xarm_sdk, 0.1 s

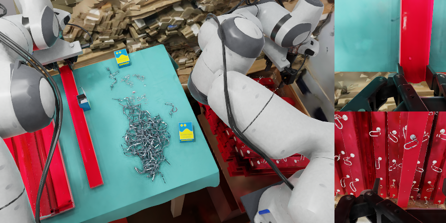R 449 -554 -93, -15 17 -97, 99 6 -14, 88. L 680 169 28, -8 -1 -100, 1 100 -1, 35. Camera -55 69 987, 43 -16 -89, -35 -94 0
right.set_servo_cartesian([449.1, -554.0, -92.6, -171.9, -10.1, 91.8])
right.set_gripper_position(850)
left.set_servo_cartesian([680.5, 169.0, 28.0, -179.3, -4.8, 179.3])
left.set_gripper_position(338)

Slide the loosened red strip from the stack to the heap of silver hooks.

right.set_servo_cartesian([449.1, -554.0, -92.6, -172.0, -10.1, 91.8])
left.set_servo_cartesian([646.3, 146.0, 40.7, -179.7, -5.2, 179.7])
left.set_gripper_position(1)
